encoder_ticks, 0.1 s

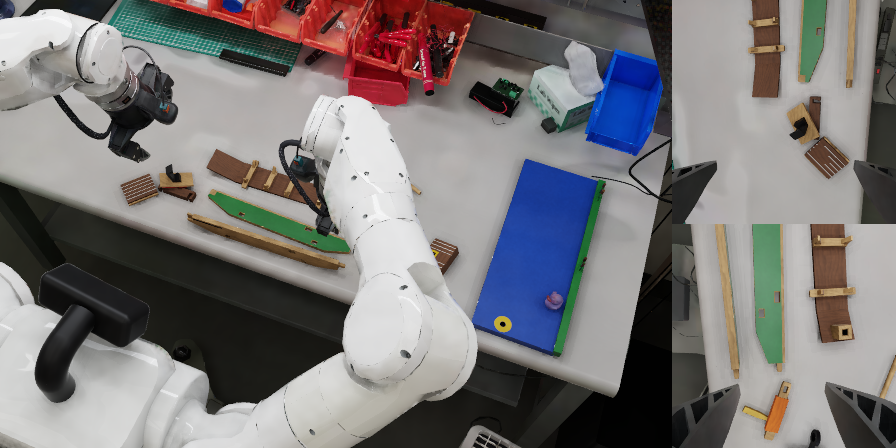R joints 53 -59 -45 -96 58 33 60, 455 -105 159, 17 13 -98, 98 9 18, 51. L joints -56 -33 27 -110 -19 54 -89, 406 224 233, 29 4 -96, -95 -12 -29, 83. Camera -101 -397 1181, 45 24 -86, 48 -88 0
2646,1371,1535,961,2707,2427,2732,51,1413,1671,2356,800,1829,2664,1031,83

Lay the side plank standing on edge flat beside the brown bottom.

2586,1337,1554,991,2735,2425,2709,51,1413,1671,2356,800,1829,2664,1031,83
